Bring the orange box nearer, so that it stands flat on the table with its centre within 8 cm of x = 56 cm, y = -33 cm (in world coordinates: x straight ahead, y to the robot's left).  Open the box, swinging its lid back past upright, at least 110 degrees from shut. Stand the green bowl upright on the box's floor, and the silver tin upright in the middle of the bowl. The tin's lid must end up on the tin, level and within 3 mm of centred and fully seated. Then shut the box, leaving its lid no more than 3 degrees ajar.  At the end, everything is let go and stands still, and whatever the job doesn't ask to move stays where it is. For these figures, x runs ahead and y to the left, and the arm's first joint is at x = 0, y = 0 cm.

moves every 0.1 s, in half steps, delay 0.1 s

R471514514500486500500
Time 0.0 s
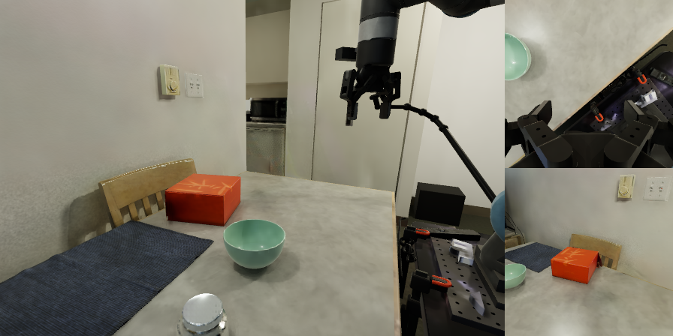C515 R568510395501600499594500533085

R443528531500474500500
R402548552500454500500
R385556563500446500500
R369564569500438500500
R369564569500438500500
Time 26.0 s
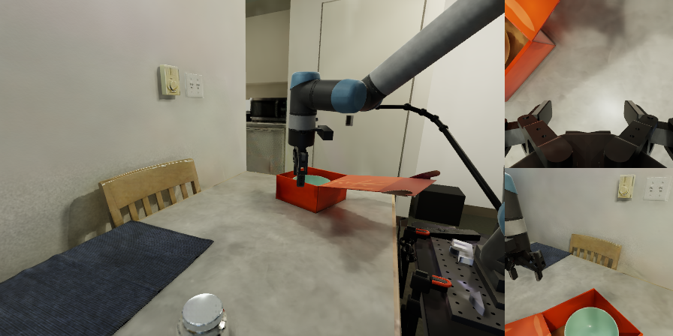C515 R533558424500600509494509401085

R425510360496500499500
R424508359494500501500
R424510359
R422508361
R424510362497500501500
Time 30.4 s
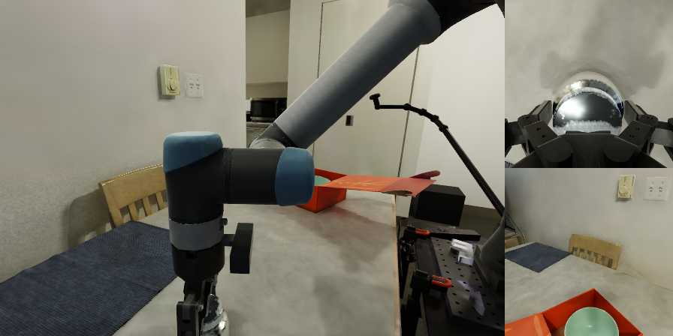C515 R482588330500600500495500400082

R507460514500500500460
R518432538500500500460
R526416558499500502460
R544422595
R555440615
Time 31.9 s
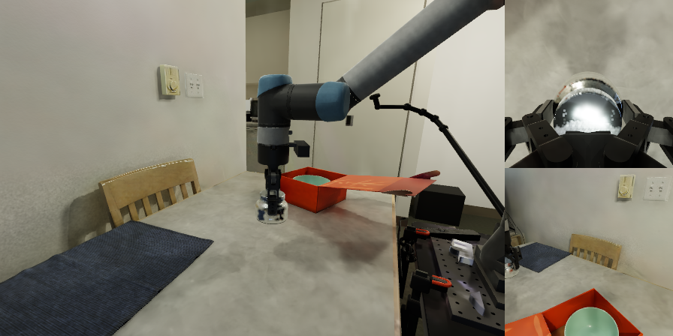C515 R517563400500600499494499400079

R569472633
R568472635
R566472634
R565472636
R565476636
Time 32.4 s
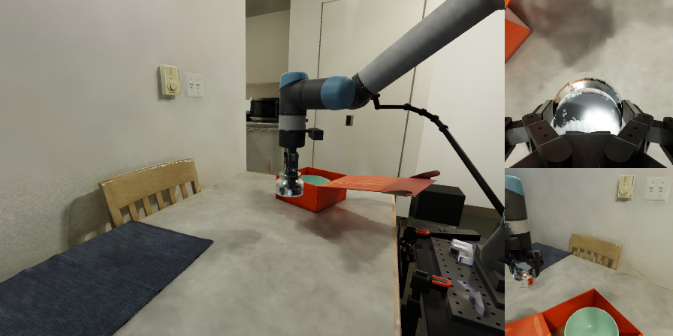C515 R532558430500600499494499400079

R566478638
R567486637
R567490637
R567498637
R566500638
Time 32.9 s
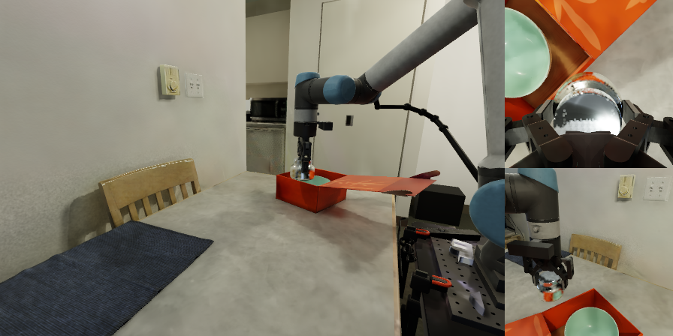C515 R547555461500600499494499400079

R567506637
R565510636
R552542605
R538570579
R519594537
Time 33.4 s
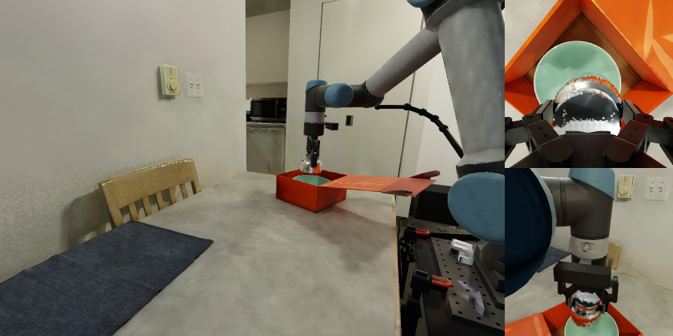C515 R560562487500600499494499400079

R508598517
R502586501
R502570501
R502538501
R500516500
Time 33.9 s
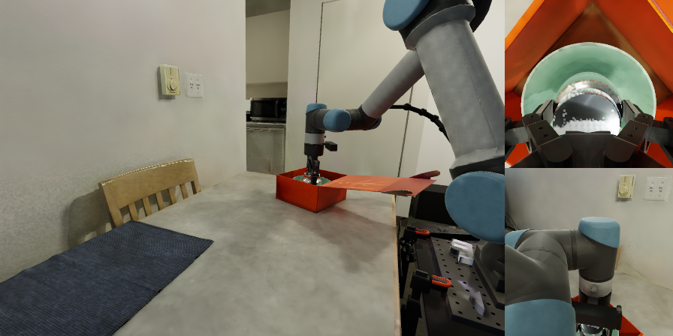C515 R561580489499600499494499400079

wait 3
R500510500
R498520499
R498526499
R499524497
R499514497
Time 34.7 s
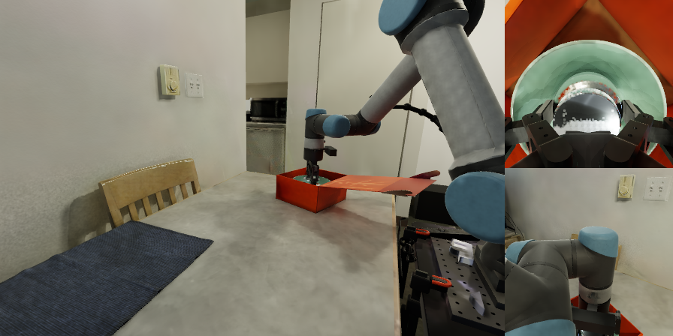C515 R561584489500600499495499400079

R500506500
hold
hold
R500500500501500498514
R500498500501500498506
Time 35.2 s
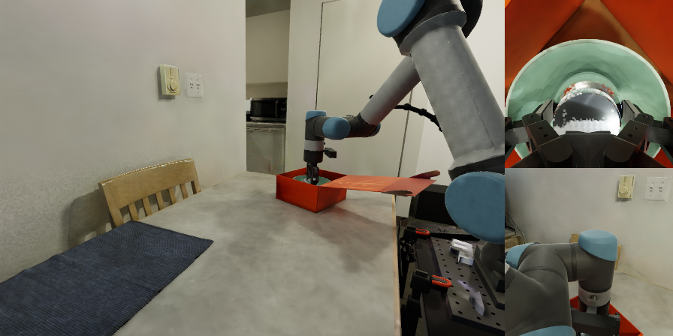C515 R561584489500600499495499400079

R500476500500500500506
R500452500500500500505
R499410502
R499386502
R498384503
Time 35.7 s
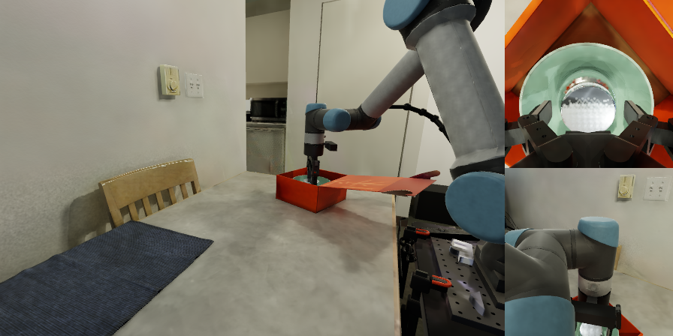C515 R561572488500600499495499400085

R499400502
R499442502
R499470502
R499494502
R499494502
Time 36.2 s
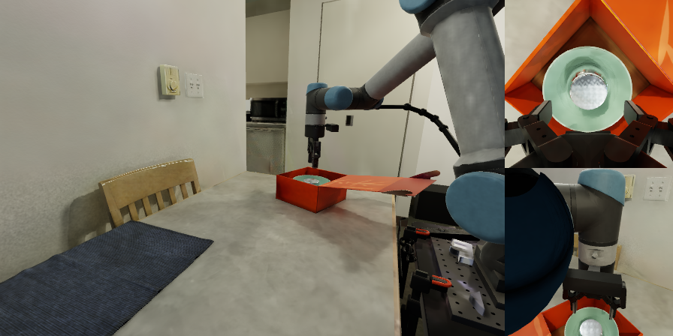C515 R561560489500600499495499400085

R500496500
R500496500
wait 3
R497494469509502494460
R494490438516504487460
R489484394526506479460
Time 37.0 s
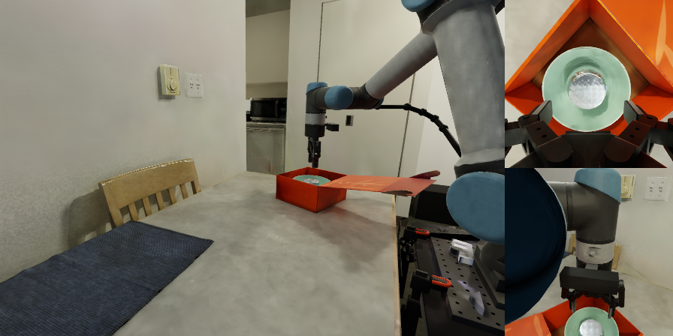C515 R560559484504600504494504400070

R488480374532508474464
R488478357536508471479
R490478358537508470490
R490480358536508471500
R490480358537508470500
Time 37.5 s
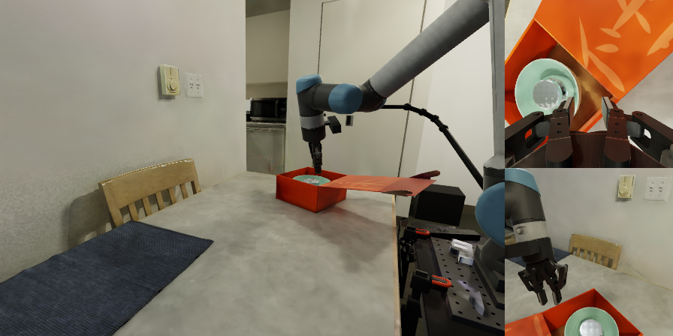C515 R558554454526592529492532406034

R510484360538508468500
R529490360542508463500
R564502372545510462500
R584508383547510462500
R606518410543510464500
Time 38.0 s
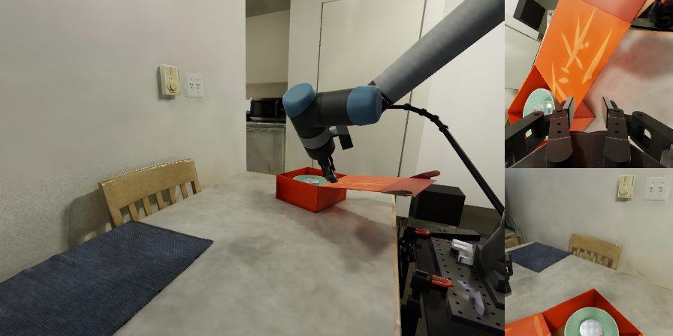C515 R566552424552567553499563422034

R609524428540508466500
R592534478525506478500
R575540514512502489500
R555538540
R548534537
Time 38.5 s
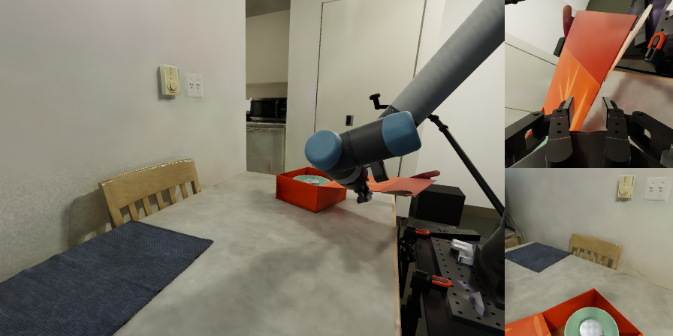C515 R585558419562547562506576436034

R526520522
R513512509
R503504499
R503504499
R503504499
R503504499
hold
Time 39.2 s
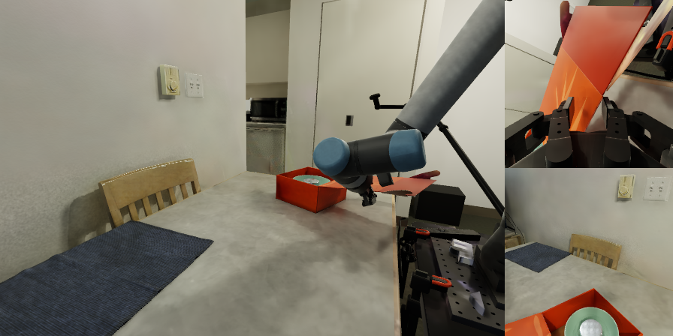C515 R589561422562547562507576435034

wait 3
R494472508489494495500
R489446519479488488500
R474414531462478482500
R465404537453472480500
R450398549446466480500
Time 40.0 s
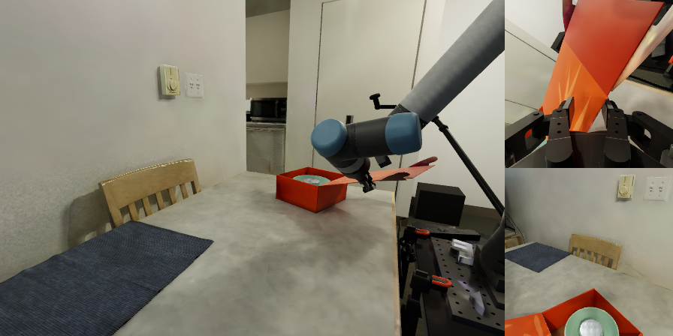C515 R585549427561553559522560423034

R446404555446466483500
R435418565447466486500
R433426568448466487500
R425440575452466482500
R423450578455466477500
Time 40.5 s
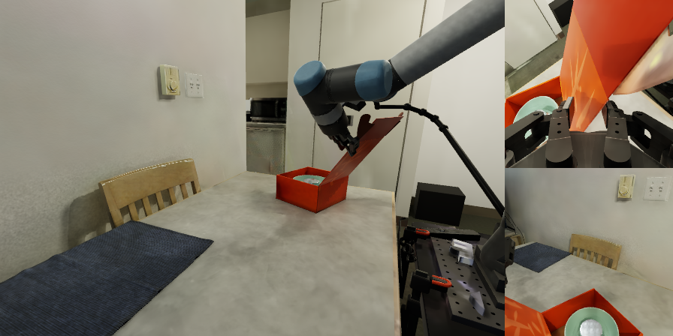C515 R573533439554567550547525415034

R419470585461466472500
R419482588465466469500
R421504592472462462500
R423514593476460457500
R431532588481454453500
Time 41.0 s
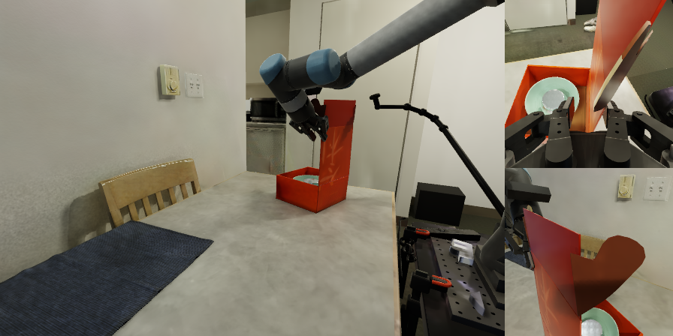C515 R554529461559566547572483433034

R434538583482452452500
R444550573479450452500
R445552567476452453500
R452560557469454453500
R454562551468456452500
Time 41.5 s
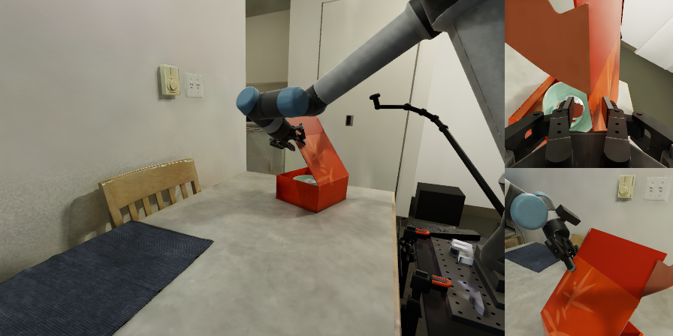C515 R541540477561552560578445468034

R459566543463460451500
R463570538465462452500
R465568527462464453500
R466564518462464455500
R466548504464470461500
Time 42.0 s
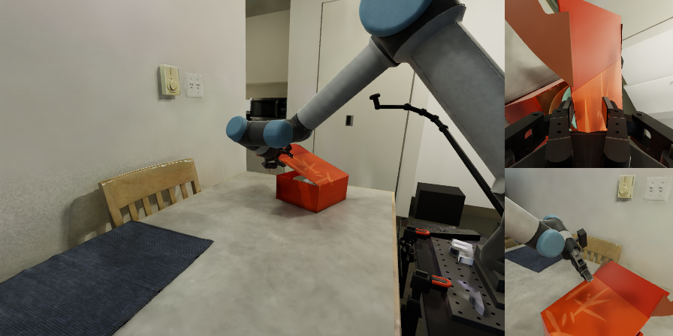C515 R534556485561547563554416510034

R466540494467474466500
R461508476482484480500
R457488464492492490500
R469480472
R483488489
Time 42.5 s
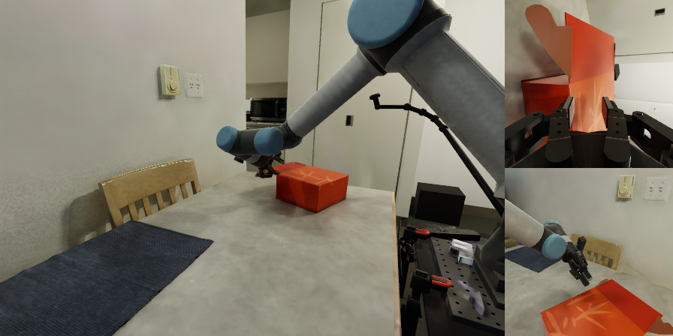C515 R526559480562546564538412528034

R496494499
R496494499
R497494501
R497494501
R497496501
R497496501
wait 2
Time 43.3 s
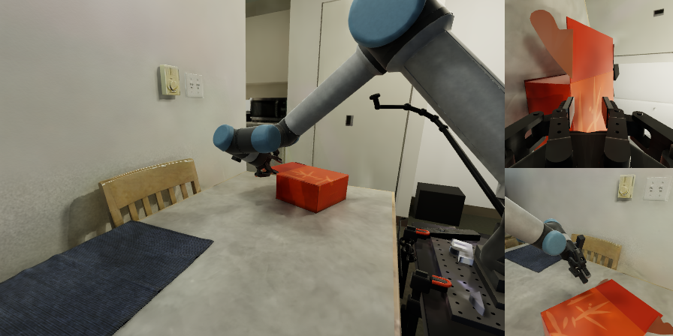C515 R526558480561547564538412527034

hold
hold
R486474486500500500540
R474450470500500500540
R456420454499500502540
R451410448499500502539
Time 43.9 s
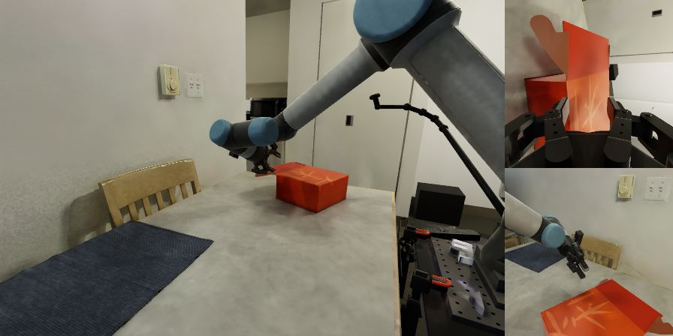C515 R522551476561547564538412528058

R454420454500500500527
R466438465500500500515
R483470482
R493486493
hold
